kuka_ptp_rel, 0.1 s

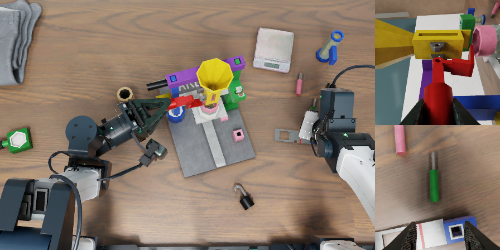R joints 0 79 38 -18 12 14, 317 -286 84, 50 -20 -84, -31 -95 5, 40. L joints -6 90 20 73 55 90, 317 83 204, 50 -87 2, 4 0 -100, 22. Camera 22 38 925, 33 0 -95, 0 -100 0

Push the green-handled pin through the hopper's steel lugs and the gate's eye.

R: PTP_REL {A1 -0.44, A2 0.72, A3 0.36, A4 0.03, A5 -0.51, A6 -0.27}
R: GRIP(40.4)
L: GRIP(0.0)
